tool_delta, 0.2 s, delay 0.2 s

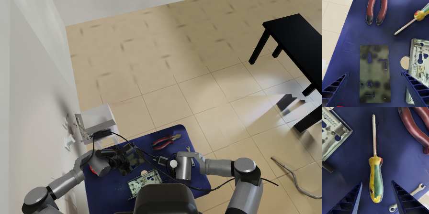R 75 1240 310, -16 96 24, 29 -19 94, 57. L -180 1207 342, 45 83 33, 59 0 -80, 103. Camera 1295, 0 87 49, 100 0 0

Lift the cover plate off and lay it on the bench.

R503503472500500500505 L501498499500500500501
